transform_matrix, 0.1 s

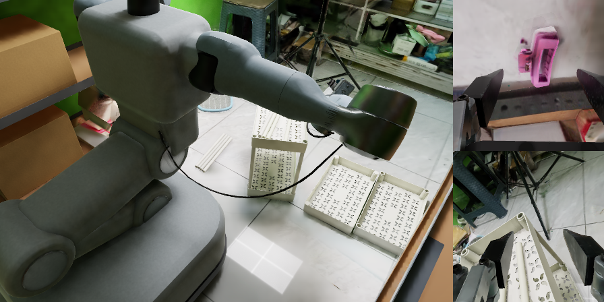R 494 -291 417, 81 41 -41, 22 -87 -45, 49. L 185 389 90, -12 29 -95, -99 -5 11, 69. Camera -498 -622 1054, 59 45 -67, 61 -79 0
right matrix: 0.538 0.216 0.815 0.494 -0.279 -0.867 0.414 -0.291 0.795 -0.450 -0.406 0.417; gripper: 0.049
left matrix: 0.012 -0.993 -0.122 0.185 -0.956 -0.047 0.290 0.389 -0.294 0.113 -0.949 0.090; gripper: 0.069

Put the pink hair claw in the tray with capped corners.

right gripper: 0.050
left matrix: -0.003 -0.993 -0.122 0.183 -0.958 -0.033 0.286 0.391 -0.288 0.117 -0.950 0.087; gripper: 0.068
